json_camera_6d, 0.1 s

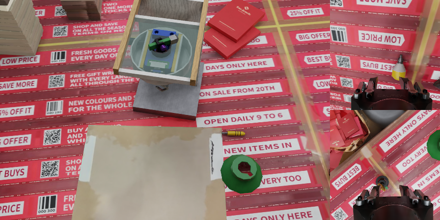R 390 101 777, 1 48 88, -85 -47 26, 43. L -428 142 807, 4 7 100, -98 21 3, 49. Camera 840, 0 -51 -86
{"right": {"position": [0.390, 0.101, 0.777], "rotation": [-0.534, 0.745, -0.400, -0.846, -0.465, 0.261], "gripper": 0.043}, "left": {"position": [-0.428, 0.142, 0.807], "rotation": [0.203, 0.976, -0.082, -0.978, 0.206, 0.028], "gripper": 0.049}}

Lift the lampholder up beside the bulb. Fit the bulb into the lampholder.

{"right": {"position": [0.411, 0.106, 0.784], "rotation": [-0.589, 0.698, -0.407, -0.808, -0.506, 0.301], "gripper": 0.042}, "left": {"position": [-0.451, 0.143, 0.821], "rotation": [0.071, 0.994, -0.082, -0.997, 0.068, -0.038], "gripper": 0.049}}
